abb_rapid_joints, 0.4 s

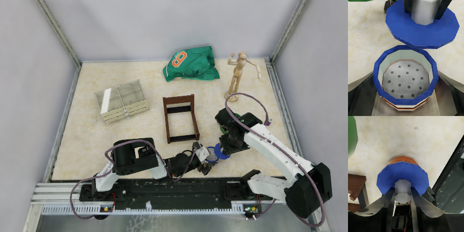R joints 31 64 50 -74 11 109, 153 -213 107, 11 -14 -98, -97 -22 -8, 22. L joints -77 124 41 75 -14 -1, 152 -164 35, 45 -88 -13, -89 -46 0, 74. Camera -165 -23 952, 50 2 -87, 0 -100 -3
T_ROB_R: MoveAbsJ [30.8,63.8,50.1,-74.2,10.7,108.6], vmax, fine, tool0;
T_ROB_R: g_MoveTo 21.7;
T_ROB_L: MoveAbsJ [-76.8,124.0,41.5,75.0,-13.9,-1.1], vmax, fine, tool0;
T_ROB_L: g_MoveTo 73.6;

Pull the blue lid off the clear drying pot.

T_ROB_R: MoveAbsJ [8.1,55.6,37.6,-68.7,10.2,83.9], vmax, fine, tool0;
T_ROB_R: g_MoveTo 0.3;
T_ROB_L: MoveAbsJ [-76.8,123.8,41.4,74.4,-13.8,-1.1], vmax, fine, tool0;
T_ROB_L: g_MoveTo 85.0;
